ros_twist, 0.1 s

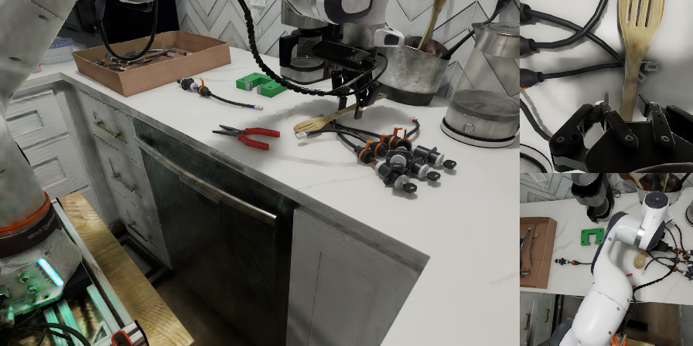R 730 -172 23, -2 1 -100, 12 99 0, 46. Camera 37 -607 392, 54 61 -58, 75 -67 -2

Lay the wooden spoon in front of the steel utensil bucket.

twist: {linear: {x: 0.001, y: 0.000, z: 0.005}, angular: {x: 0.00, y: 0.00, z: 0.00}}
gripper: {position: 0.046}
